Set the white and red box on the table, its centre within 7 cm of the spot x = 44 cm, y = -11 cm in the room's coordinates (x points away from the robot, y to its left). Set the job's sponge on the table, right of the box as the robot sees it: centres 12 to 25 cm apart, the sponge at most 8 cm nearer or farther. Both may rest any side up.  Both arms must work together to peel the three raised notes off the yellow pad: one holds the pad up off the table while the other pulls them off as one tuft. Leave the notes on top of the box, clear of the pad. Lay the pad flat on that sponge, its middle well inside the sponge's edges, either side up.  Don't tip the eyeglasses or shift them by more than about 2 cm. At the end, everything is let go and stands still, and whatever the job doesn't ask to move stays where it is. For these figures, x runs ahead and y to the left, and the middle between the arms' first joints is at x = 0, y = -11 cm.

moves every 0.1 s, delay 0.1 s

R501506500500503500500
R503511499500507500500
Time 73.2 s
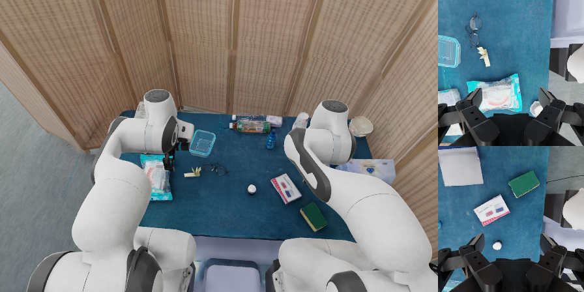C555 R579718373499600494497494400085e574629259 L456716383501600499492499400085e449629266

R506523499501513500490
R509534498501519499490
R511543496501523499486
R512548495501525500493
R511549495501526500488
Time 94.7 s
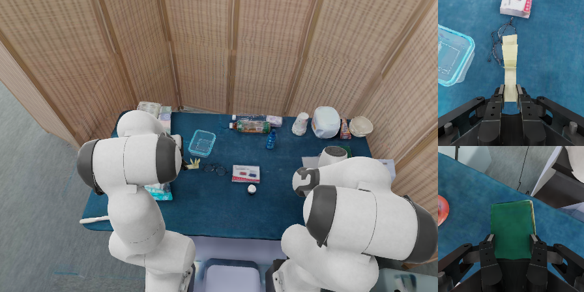C555 R605767356510597477408499460047e569622293 L460768407544590505512500401016e451626327

R484501529501479500500
R480502535501475500500
R479503538501473499500
R479504538500472499500
R479504538500472499500
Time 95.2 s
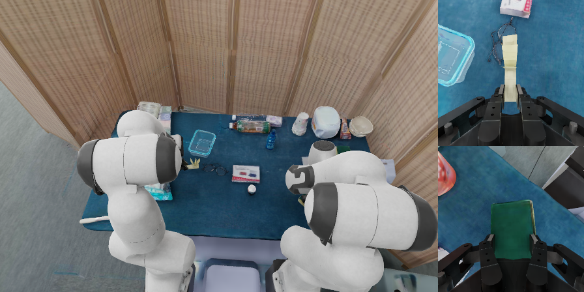C555 R599767365514597480421499439047e570622297 L460768407544590505512500401016e451626327

R479504539500471500500
R479504539500471500500
R479504540500471500500
R478504540500472500500
R477504540500472500500
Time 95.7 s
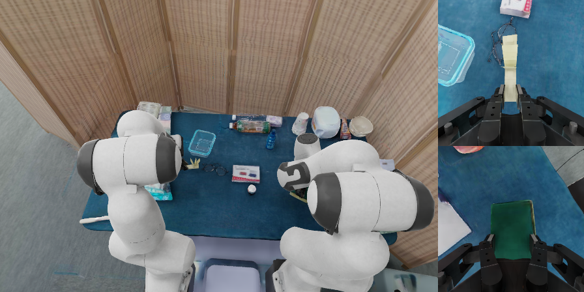C555 R592767377520597486446499416047e573622304 L460768407544590505512500401016e451626327

R477504540500471500500
R477504540501471500500
R476505540501471500500
R476505540501472500500
R476504540500472500500
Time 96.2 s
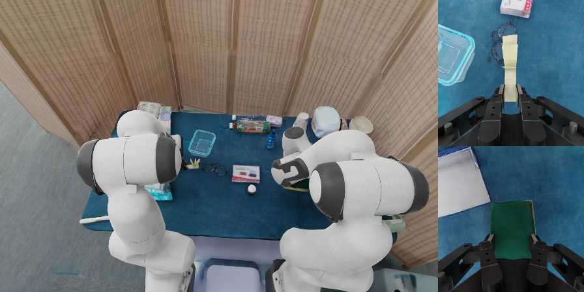C555 R585768390524597494478499403047e576624312 L460768407544590505512500401016e451626327

R475506540500471500500
R474509541501471500500
R475520539501475501500
R476531536500479501500
R481531529500485501500
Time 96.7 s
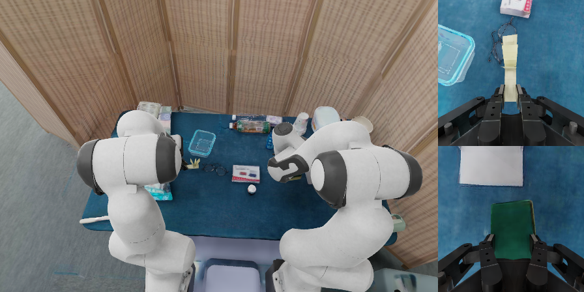C555 R578770403525597502510499401047e579627322 L460768407544590505512500401016e451626327

R486537524500491501500
R489540520501496501500
R492538516
R493534512
R494523510
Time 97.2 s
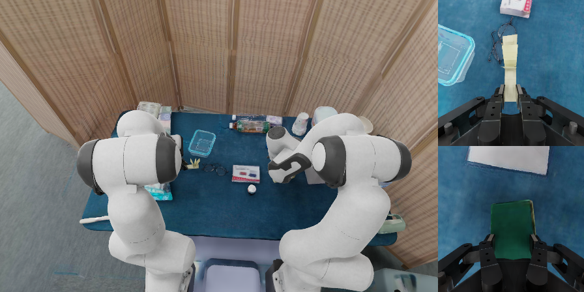C555 R575782408525597502520497402047e583633335 L460768407544590505511500401016e451626327

R495512510
R495504510503500501500
R495500509503500500500
R495500508503499500529
R495500507503499500529
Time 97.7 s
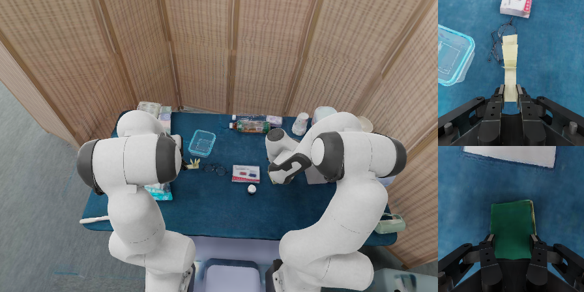C555 R574787409524597502520497402049e584636340 L460768407544590505511500401016e451626327

R496501505502500501526
R498501503502500501518
R500501502501500500509
hold
hold
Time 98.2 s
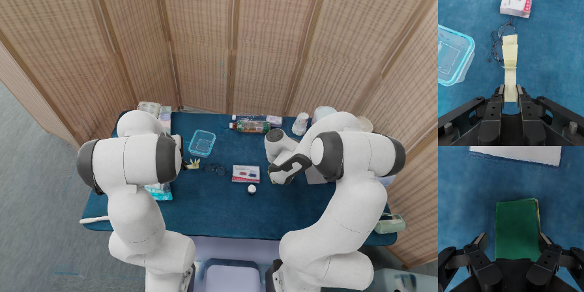C555 R573787410524597505520500402077e584637340 L460768407544590505511500401016e451626327

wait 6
R500490499
R500480499
R498466499500499500500
R497452497499497501500
R498449494499496500500
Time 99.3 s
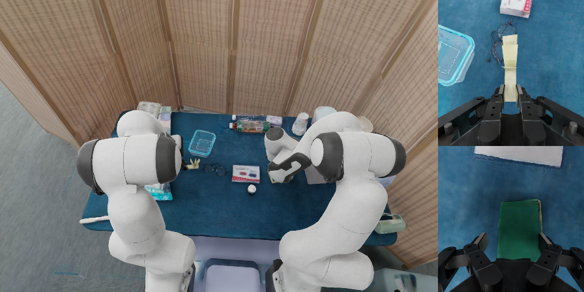C555 R572782413523597506520501402077e583635337 L460768407544590505511500401016e451626327

R491451487499489502500
R483456482498483504500
R476465479498478506500
R472472479499476507500
R471477480500474507500
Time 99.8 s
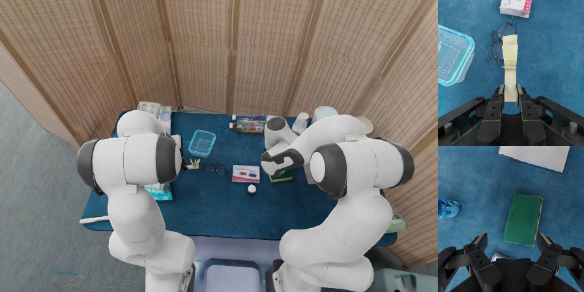C555 R565769413516598509536503407077e579629327 L460768407544590505511500401016e451626327

R472480481500474508500
R472481483500474508495
R473481484501474508495
R473481485501474507495 L508499499
R473482485502474507500 L516499497
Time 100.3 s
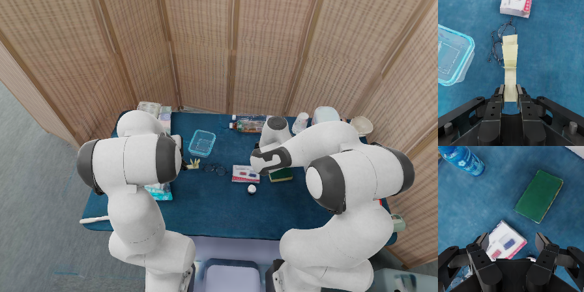C555 R551762410501599512562509422072e574625319 L460768407544590505511500401016e451626327

R474482485502474507500 L530498494
R474483485502475507500 L540496492
R481487487502480505500 L537496493
R481488486501481505500 L540495492
R480488485500481505500 L542494491
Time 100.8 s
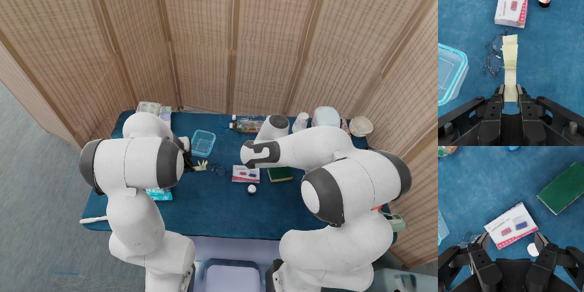C555 R539756409487598513581518445070e570624313 L471768405544590505509501400016e453625325

R482489485500483504500 L538495492
R479487486500481505500 L542495491
R475485487499479506500 L544495491
R479486488499482506500 L537496492
R476485489499481507500 L532496493
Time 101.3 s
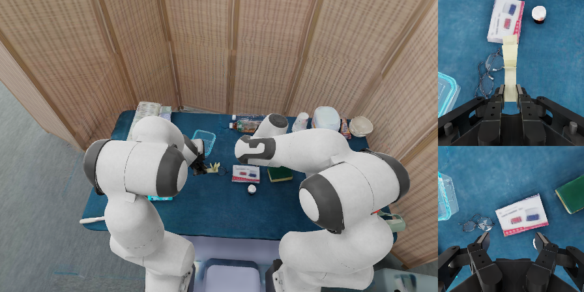C555 R531754407479597511589524462070e568624311 L484767402544590505509501400016e456624322

R472485488499478508500 L527496494498498500490
R467486487499475509495 L518497496498497500490
R464487488500475509495 L512497498498497500490
R473490490500481508500 L507498499
R475495491499484507500 L505498499
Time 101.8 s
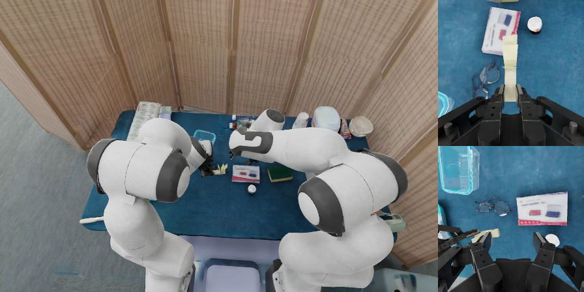C555 R521749405470595505594531486064e568624310 L491766400544590504510500400016e457624321

R477500492498485507500 L505498499
R478502492498486507500 L505498499
R478503493498488507500 L504498499
R481503494498490506500 L503499499
R483502494498491505500 L500499500
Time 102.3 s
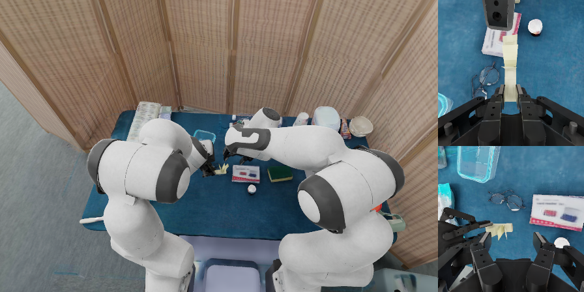C555 R514749403465594501594535500064e568624312 L493766400544590504511499401016e458624320

R484501494498492505500
R485501494498492505500 L498500500
R485501494498492505500
R486501494498493505500
R489500494498495504500
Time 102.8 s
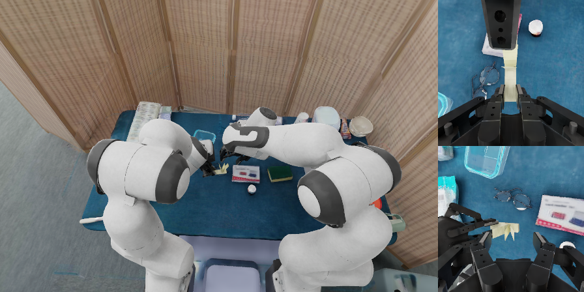C555 R510750403463593498593537507064e568625315 L492766400544590505512499401016e457624320

R491500494498496504500
R493499494499497504500
R494499494499497504500
R494499494499497503500
R495499494499497503500
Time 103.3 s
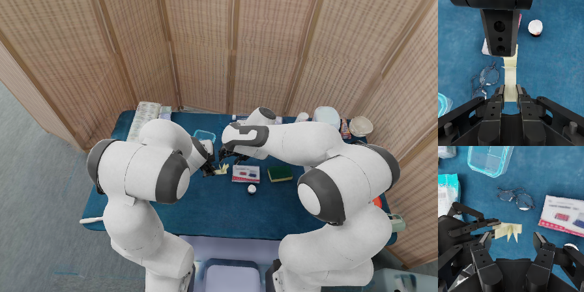C555 R509750403462592497592538509064e568625316 L493766400544590505512499401016e457624320

R496499495499498502500
R498499497
hold
hold
hold
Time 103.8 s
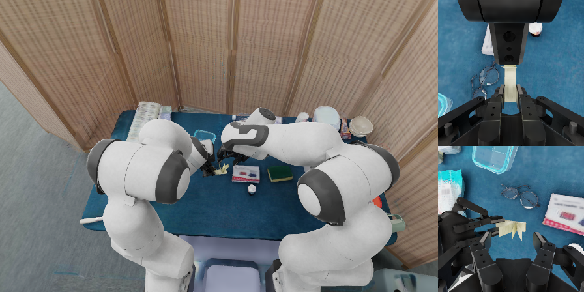C555 R507750401460591495591541511064e568625316 L492766400544590504512499401016e457624320

hold
hold
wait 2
R497505498
R494512496
R493520496
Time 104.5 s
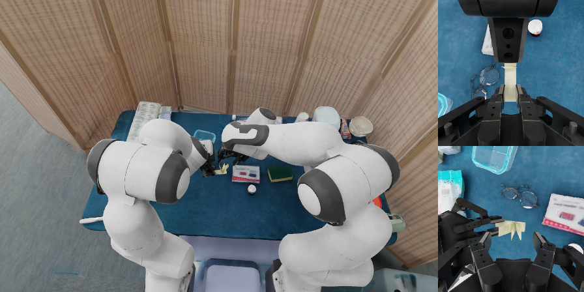C555 R507750401460591495591541511064e568625316 L492766400544590504512499401016e457624320

R493527497
R496530499
R498531500
R499524501
R499516501
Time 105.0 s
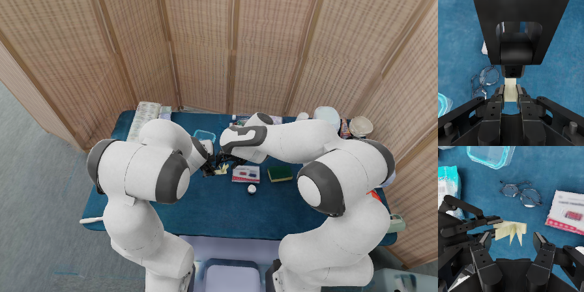C555 R505757400459591493590542510064e569627322 L492766400544590504512499401016e457624320

R500510502502500499460
R500506502502500499460
R500505502503500499460
R500505502503500499460
R500505501502500499460
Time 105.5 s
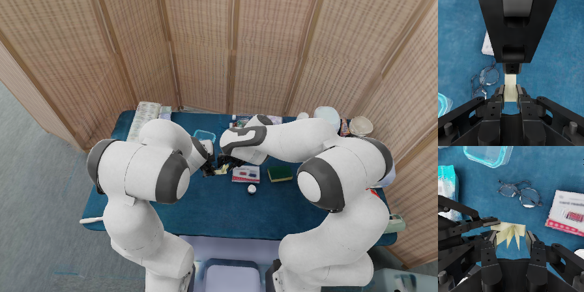C555 R505759400458591494590542510039e569627324 L492766400544590504512499401016e457624320

R501505500501500499466
R502504500500500499475
R503502500500500499484
R503501501500500499493
hold
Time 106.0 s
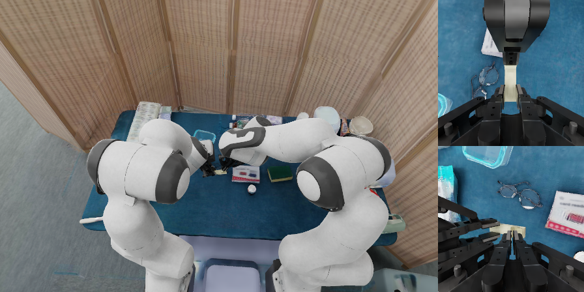C555 R505760400459591495590541510003e569628324 L493766399544590504512499401016e457624320

hold
hold
hold
hold
hold
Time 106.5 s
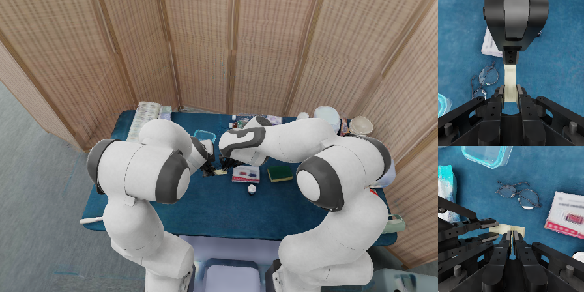C555 R505760401459591495591541511003e569628324 L493766399544590504512499401016e457624320

hold
R502494500
R504489501
R509481501
R513473501
R517468501
R518466500
R513473498
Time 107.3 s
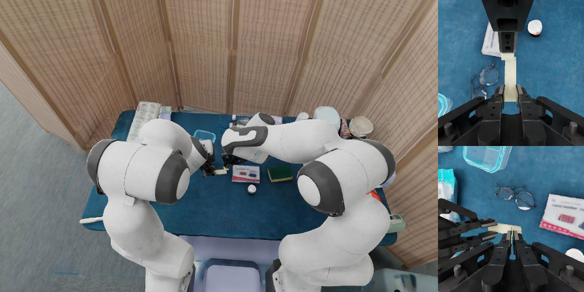C555 R509756402460592496591540511003e569626321 L493765400544590504512499401016e457624320

R506481495
R501489494
R499493493
R499495493
R499495493
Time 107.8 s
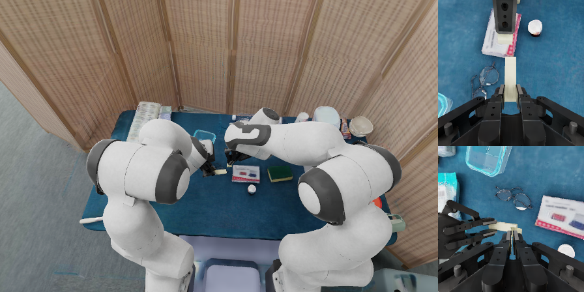C555 R511751403461592496591539511003e568625316 L492765400544590504512499401016e457624320

R499495494
R499495496
R499497498
R500499498
hold
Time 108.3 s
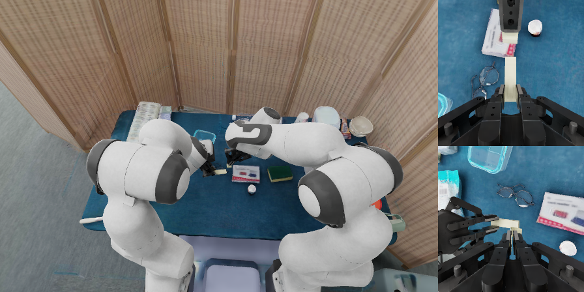C555 R511750401460591495591541510003e568624314 L492765400544590504512499401016e457624320

hold
hold
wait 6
R507501505
R514502508
R527505513
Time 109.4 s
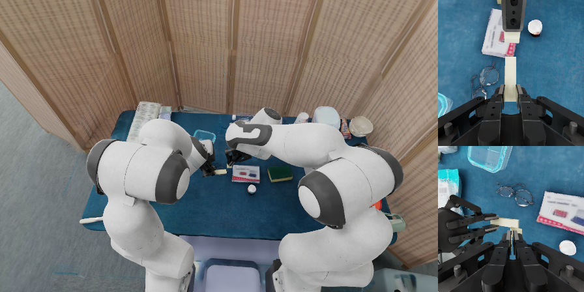C555 R512750401460591495591541511003e569624314 L492765400544590504512499401016e457624320

R537507517
R535507515
R537512515
R537517515
R532518513
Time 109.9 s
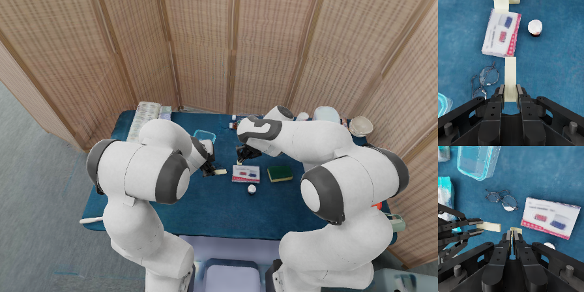C555 R525751407459591497591541510003e571625316 L492765400544590504512499401016e457624320

R528529512498498499497
R523538512498498499497
R516538511
R509545511
R504550510
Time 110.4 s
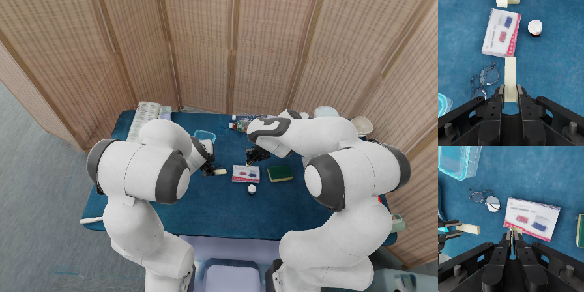C555 R534761408459591495591541509003e575627323 L492766400544590504512499401016e457624320

R501544510
R499541509
R499538509
R499533510
R499531509
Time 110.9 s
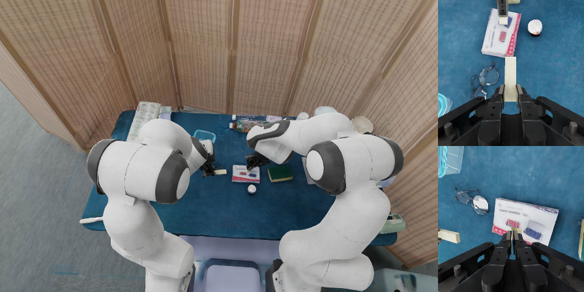C555 R535773408459591495590542509003e578632333 L492766400544590504512499401016e457624320

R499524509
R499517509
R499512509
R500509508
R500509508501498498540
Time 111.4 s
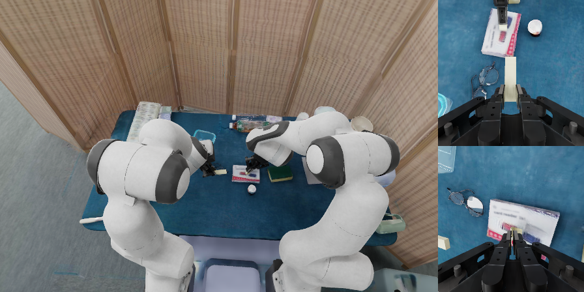C555 R534777408458591495590542509003e580634337 L492766399544590504512499401016e457624320

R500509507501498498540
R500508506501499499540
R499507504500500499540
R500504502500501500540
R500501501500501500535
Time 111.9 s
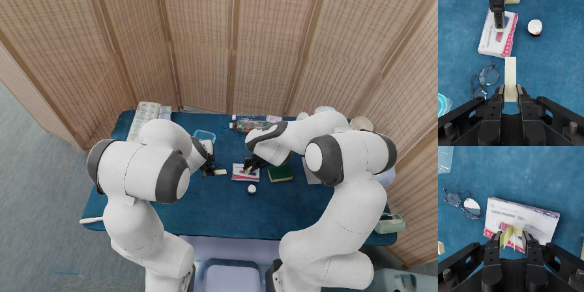C555 R534779410460591495591541512036e580635339 L492766400544590504512499401016e457624320

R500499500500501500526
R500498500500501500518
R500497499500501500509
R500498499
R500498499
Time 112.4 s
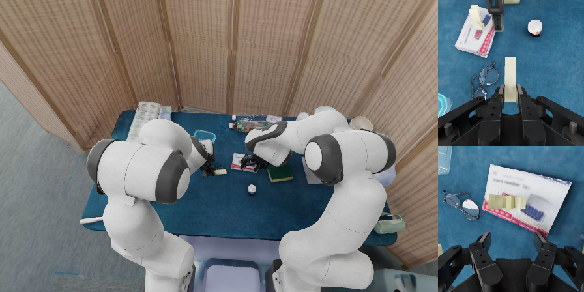C555 R534779410459591495591541511066e580636340 L492766400544590504512499401016e457624320

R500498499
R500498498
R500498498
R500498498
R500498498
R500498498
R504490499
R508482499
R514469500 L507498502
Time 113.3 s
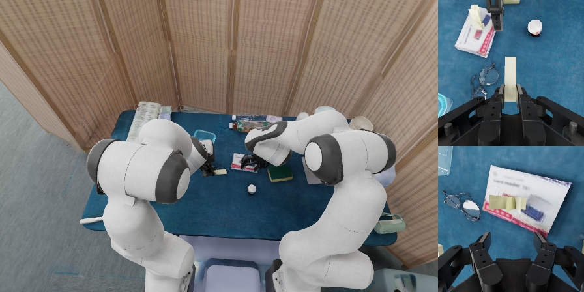C555 R535779411460591496591541511066e580635339 L492766400544590504512499401016e457624320

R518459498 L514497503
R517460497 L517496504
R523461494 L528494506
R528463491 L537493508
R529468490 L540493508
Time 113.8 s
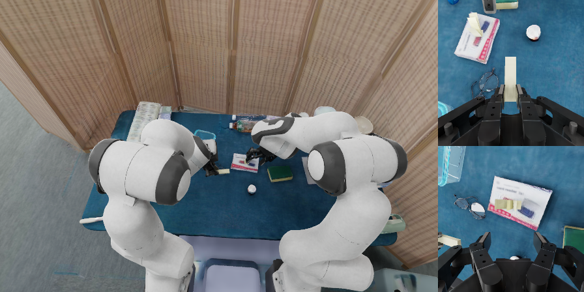C555 R541766413460592497591540511066e579630330 L497764400545589504509500400016e458624320

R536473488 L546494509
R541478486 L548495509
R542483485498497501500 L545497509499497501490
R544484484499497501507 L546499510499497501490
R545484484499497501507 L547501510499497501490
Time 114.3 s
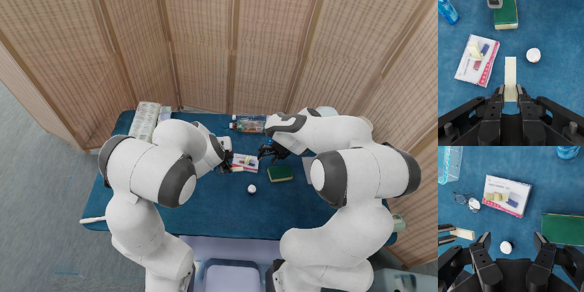C555 R555757410460592497591540508068e578626320 L515761402545589504509500400016e463625322

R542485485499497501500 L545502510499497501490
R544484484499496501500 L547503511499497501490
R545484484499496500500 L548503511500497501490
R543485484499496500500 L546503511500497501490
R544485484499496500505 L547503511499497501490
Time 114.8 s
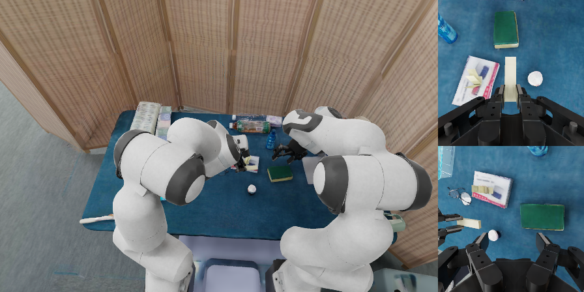C555 R569752406460592497591540508073e578624314 L529761403545589504509500400016e467627325

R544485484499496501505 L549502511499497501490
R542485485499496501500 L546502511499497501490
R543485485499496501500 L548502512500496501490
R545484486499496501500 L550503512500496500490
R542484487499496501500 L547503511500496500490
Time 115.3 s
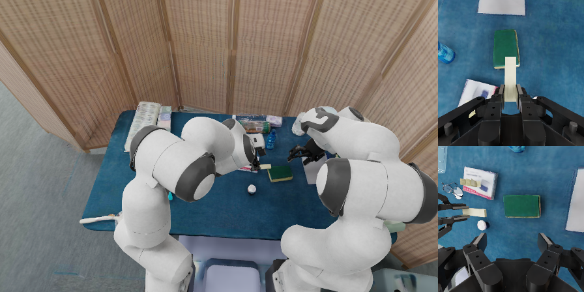C555 R585748402460592497591540508078e579623310 L545761405544590503509500400016e474630330

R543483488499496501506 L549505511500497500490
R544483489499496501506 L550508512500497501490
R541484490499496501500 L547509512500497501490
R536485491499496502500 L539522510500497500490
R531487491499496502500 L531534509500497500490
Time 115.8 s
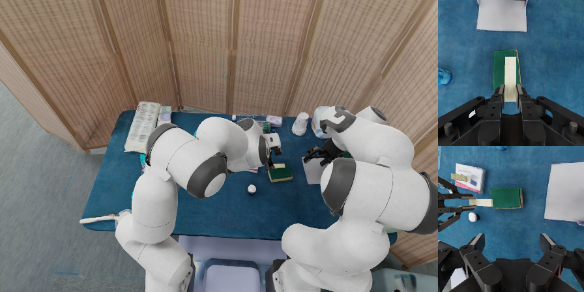C555 R600743398461592497592539508084e580623307 L561763407544590503508500400016e481635335

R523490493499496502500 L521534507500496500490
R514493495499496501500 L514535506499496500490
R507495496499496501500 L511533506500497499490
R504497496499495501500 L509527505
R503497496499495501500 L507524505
